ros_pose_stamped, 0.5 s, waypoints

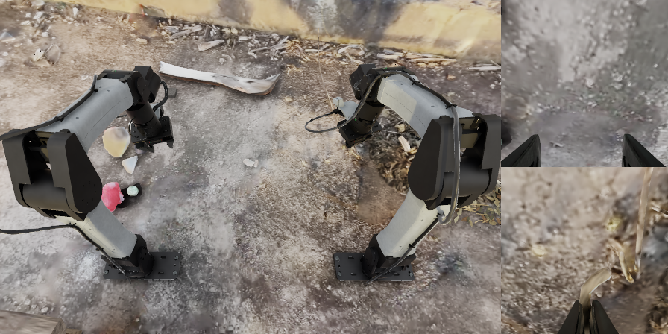R 339 -283 88, -2 -1 -100, 35 -94 0, 7. L 321 280 108, -1 1 -100, 24 -97 -1, 53. Camera -70 0 733, 46 2 -89, 1 -100 -2
right_pose: {position: {x: 0.3387, y: -0.2828, z: 0.0882}, orientation: {x: 0.984, y: 0.179, z: -0.009, w: 0.003}}
right_gripper: {position: 0.0074}
left_pose: {position: {x: 0.3205, y: 0.2800, z: 0.1077}, orientation: {x: -0.992, y: -0.123, z: 0.004, w: 0.004}}
left_gripper: {position: 0.0530}

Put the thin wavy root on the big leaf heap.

right_pose: {position: {x: 0.3377, y: -0.4114, z: 0.1037}, orientation: {x: 0.989, y: 0.146, z: -0.002, w: -0.002}}
right_gripper: {position: 0.0000}
left_pose: {position: {x: 0.3207, y: 0.1991, z: 0.1107}, orientation: {x: -0.965, y: -0.262, z: 0.003, w: 0.006}}
left_gripper: {position: 0.0467}
